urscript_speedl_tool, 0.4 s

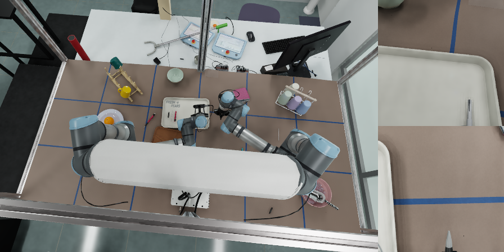R 256 1563 661, 0 100 -1, 99 0 -10, 10. L 88 1585 681, 1 84 54, 100 -5 7, 20. Camera 1650, 0 94 35, 100 -1 0

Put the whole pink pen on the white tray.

speedl(in_tool([-0.001, -0.022, 0.004, 0.00, 0.00, 0.00]), a=5) # right
rq_move(254) # right
speedl(in_tool([0.001, -0.056, -0.009, 0.09, -0.06, -0.24]), a=5) # left
rq_move(197) # left
